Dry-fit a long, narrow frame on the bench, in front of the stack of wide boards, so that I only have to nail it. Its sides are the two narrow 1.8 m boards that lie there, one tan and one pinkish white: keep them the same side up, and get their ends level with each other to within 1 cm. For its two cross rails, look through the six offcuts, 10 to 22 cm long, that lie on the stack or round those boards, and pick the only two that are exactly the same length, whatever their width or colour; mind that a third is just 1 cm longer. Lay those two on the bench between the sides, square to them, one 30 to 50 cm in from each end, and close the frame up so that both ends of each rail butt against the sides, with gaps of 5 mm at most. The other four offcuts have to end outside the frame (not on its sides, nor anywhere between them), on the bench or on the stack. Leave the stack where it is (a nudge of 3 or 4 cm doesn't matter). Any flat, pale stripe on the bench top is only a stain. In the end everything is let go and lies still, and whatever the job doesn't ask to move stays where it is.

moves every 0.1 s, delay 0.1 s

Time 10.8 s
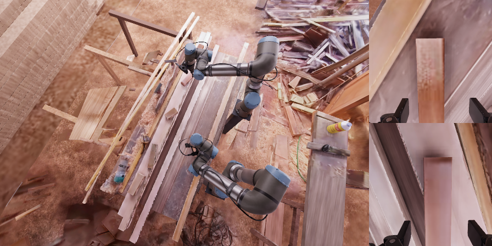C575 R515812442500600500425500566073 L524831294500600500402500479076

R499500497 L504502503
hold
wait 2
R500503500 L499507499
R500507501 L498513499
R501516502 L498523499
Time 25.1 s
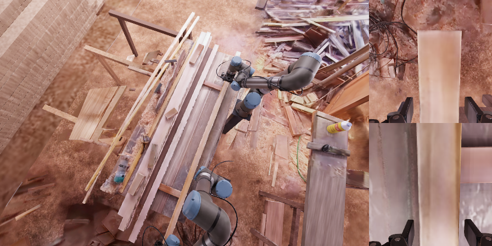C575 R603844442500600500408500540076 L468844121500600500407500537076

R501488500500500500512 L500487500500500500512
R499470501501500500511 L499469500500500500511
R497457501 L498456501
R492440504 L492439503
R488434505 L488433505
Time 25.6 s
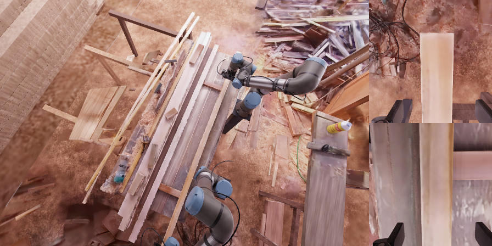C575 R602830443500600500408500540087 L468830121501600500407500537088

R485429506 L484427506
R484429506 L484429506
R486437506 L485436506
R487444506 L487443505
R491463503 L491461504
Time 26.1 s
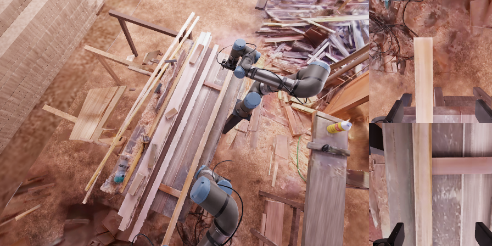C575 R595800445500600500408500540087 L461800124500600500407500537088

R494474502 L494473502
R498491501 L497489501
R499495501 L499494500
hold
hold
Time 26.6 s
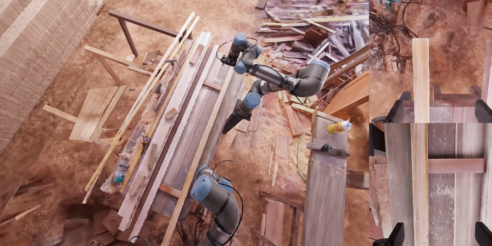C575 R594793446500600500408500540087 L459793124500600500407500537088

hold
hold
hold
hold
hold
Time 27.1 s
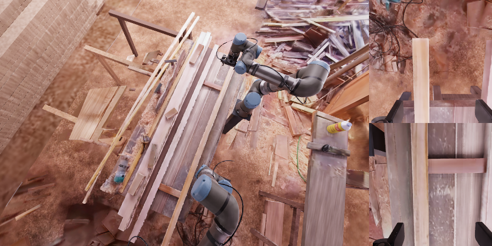C575 R594793446500600500408500540087 L459793124500600500407500537088

hold
hold
hold
hold
hold
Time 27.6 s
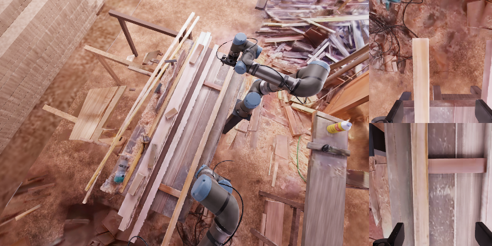C575 R594793446500600500408500540087 L459793124500600500407500537088

done
